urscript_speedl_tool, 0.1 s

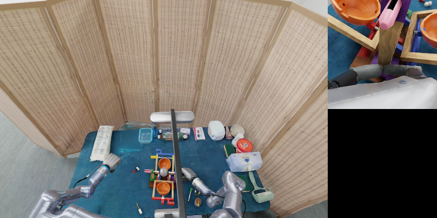R 101 1208 469, -81 56 -19, -27 -6 96, 1, tips -8 104 106, -23 118 131, -28 81 85, -45 83 78, -63 85 72. L -319 1063 484, 0 100 0, 38 0 92, 23, tips -5 93 118, 14 119 146, 16 84 79, 34 90 74, 51 88 66. Camera 1247, 0 72 69, 100 0 0

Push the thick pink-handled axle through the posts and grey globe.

speedl(in_tool([0.048, -0.050, -0.153, 0.23, -0.38, -0.24]), a=5) # right
rq_move(235) # right
set_thumb([0.000, 0.000, 0.000]) # right
set_index([0.000, 0.000, 0.000]) # right
set_middle([0.000, 0.000, 0.000]) # right
set_ring([0.000, 0.000, 0.000]) # right
set_little([0.000, 0.000, 0.000]) # right
speedl(in_tool([0.000, 0.000, 0.000, 0.00, 0.00, 0.00]), a=5) # left
rq_move(183) # left
set_thumb([0.000, 0.000, 0.000]) # left
set_index([0.000, 0.000, 0.000]) # left
set_middle([0.000, 0.000, 0.000]) # left
set_ring([0.000, 0.000, 0.000]) # left
set_little([0.000, 0.000, 0.000]) # left
